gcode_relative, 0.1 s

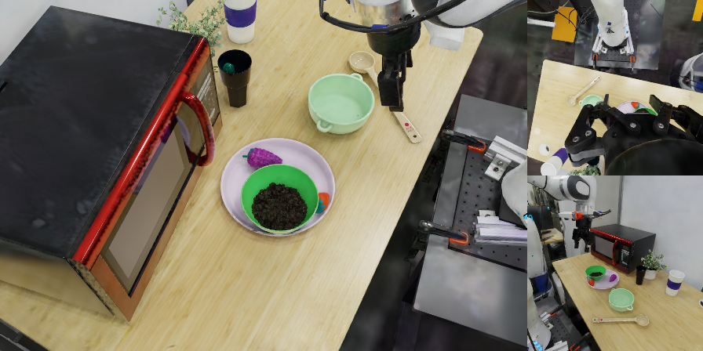R 328 93 331, -30 -11 -95, -7 99 -10, 87. Camera 339 714 972, 19 -50 -84, -94 -35 0

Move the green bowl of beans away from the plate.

G91 G1 X3.5 Y0.3 Z-3.9 A0.5 B-0.4 C-0.5 S47.6
